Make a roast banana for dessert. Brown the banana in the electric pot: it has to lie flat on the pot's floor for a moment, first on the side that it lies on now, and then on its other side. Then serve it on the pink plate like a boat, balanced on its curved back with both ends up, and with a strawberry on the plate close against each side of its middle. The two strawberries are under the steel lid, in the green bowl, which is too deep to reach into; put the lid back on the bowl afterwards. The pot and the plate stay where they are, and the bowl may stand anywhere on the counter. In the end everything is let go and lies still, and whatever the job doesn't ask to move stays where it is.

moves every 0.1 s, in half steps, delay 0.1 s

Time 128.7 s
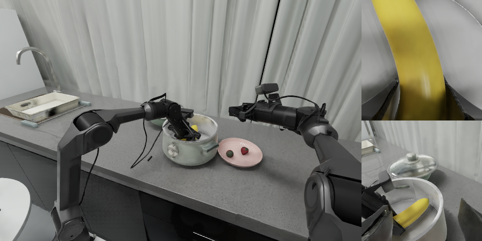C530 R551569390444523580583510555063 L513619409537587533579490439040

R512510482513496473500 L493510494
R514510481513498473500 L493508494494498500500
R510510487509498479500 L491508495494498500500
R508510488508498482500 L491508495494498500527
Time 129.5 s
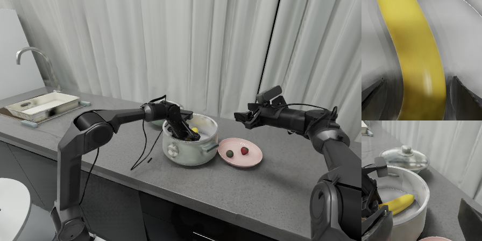C530 R554569385448524582581483557063 L512621409537587532579488440065

R505510496503500490500 L496500495
R504510499 L497500497
R503512501
R503510503
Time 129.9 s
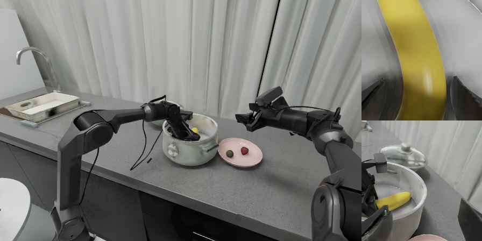C530 R555569384449525582579477556063 L512621408536588531579488440066

R503510503
R503508503
R503508503
R503506501
R503506501
R503504503
hold
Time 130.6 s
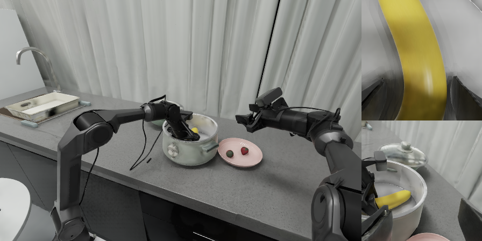C530 R555570384449525582579477557063 L512621408536588531579488440066

hold
L504496500
L509494501499500496500
L509496501
L507500502
L505502502500500500494
L503504503500500500494
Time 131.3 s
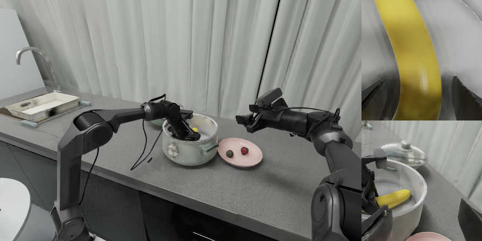C530 R555571384449526582579477557063 L513620408538587530579486440065

L503506501500500500488
L501506502500500500488
L503506501500500500488
L503506501500500500488
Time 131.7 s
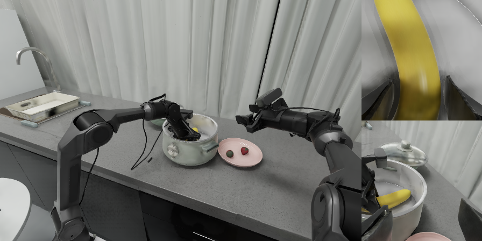C530 R555571384449526582579477557063 L513619408538587530579486440049

L503506501500500500488
L503504501500500500488
L500474500503500497488
L500444500504500494488
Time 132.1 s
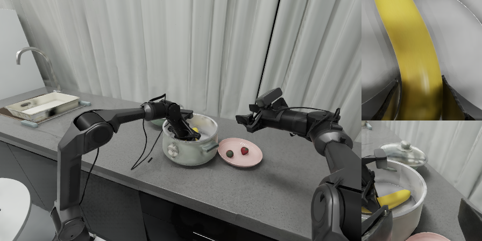C530 R555570384449525582579477557063 L513620408538587530579486440039

L499420498506500493488
L501400497506498487494
L500390496506496483494
L500392494503494481494
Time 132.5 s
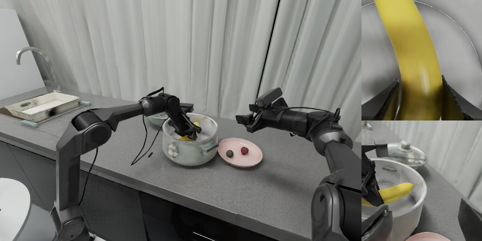C530 R555570384449525582579477557063 L514610408541585532578485440039

L509406490494486474504
L516416487487480467500
L522432485481478462500
L525438486476476460500
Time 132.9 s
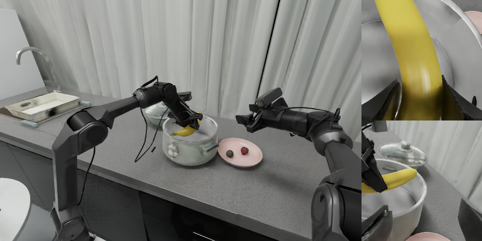C530 R555570384449525582579477557063 L516598408549581532580473446039

L525442486474476461500
L523440489473476459500
L524440490473476459500
L524438490473476459500
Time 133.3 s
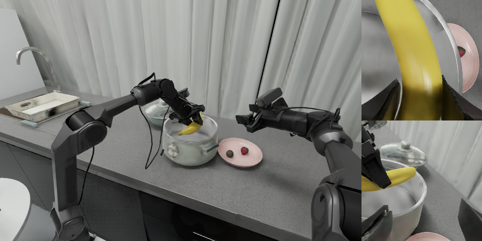C530 R555570384449525582579477557063 L520594406558577527580452464039

L522434491472476457500
L520434492472476457500
L520434492470476458500
L519438493469476459500
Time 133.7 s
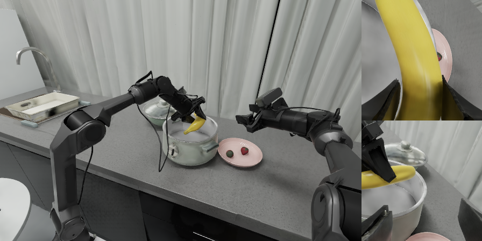C530 R555570384449525582579477557063 L523588405568570524574434483039

L518440491465476460500
L516442492466478462500
L513442490464478463500
L513442490463478461500
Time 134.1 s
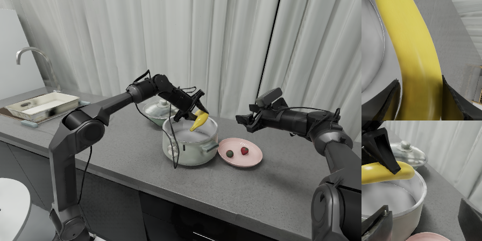C530 R555570384449525582579477557063 L525584404575563521563423506039

L512442493461478462500
L512444493461480462500
L510446494459480462500
L510446494457480463500
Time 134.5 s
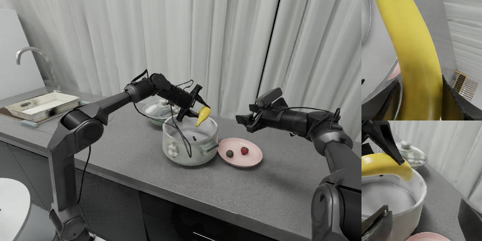C530 R555570384449525582579477557063 L527579404582555519549418529039

L509446494457482463500
L508446493457482463500
L509448494456482464500
L509448494454482465500
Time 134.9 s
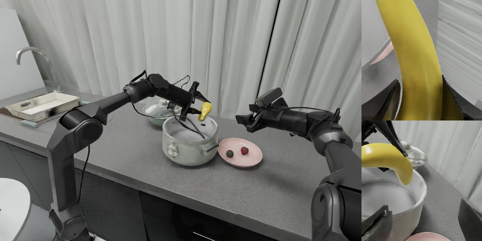C530 R555570384449525582579477557063 L528576404587547517533421551039

L507448495454484465500
L507450495454484465500
L505452496454486465500
L506454498452486465500
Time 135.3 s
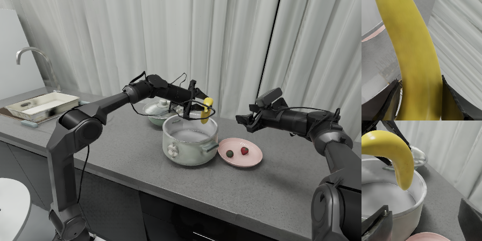C530 R555570384449525582579477557063 L529573405591539516517431570039

L506452498452486465500
L506454498450486466500
L506456500450488466500
L504460500448488467500
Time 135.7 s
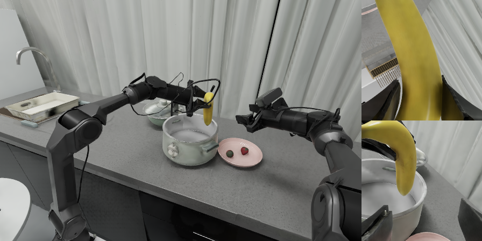C530 R555570384449525582579477557063 L530569407594531517502448585039

L505462502447490465500
L506466504447490465500
L507470506446490468500
L509472505446490468500
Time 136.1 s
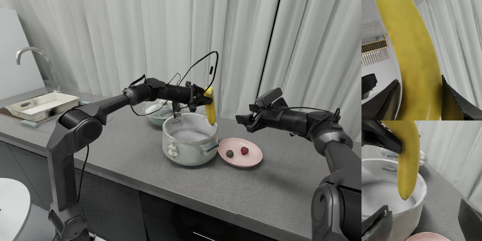C530 R555570384449525582579477557063 L531567408596523519488469594039

L509474505446492468500
L509476505446492466500
L509476505444494466500
L510476504444494466500
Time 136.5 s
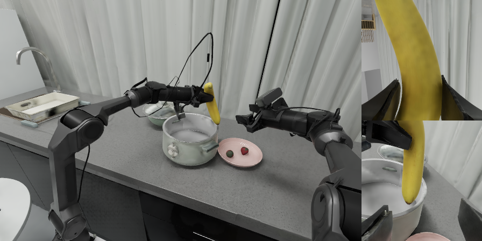C530 R555570384449525582579477557063 L532566412596516523478495597039

R488506518 L509478501446496468500
R478510530 L510478498454498471500
R472512537501500502500 L509478494459500473500
R476508527 L508476488470504478500
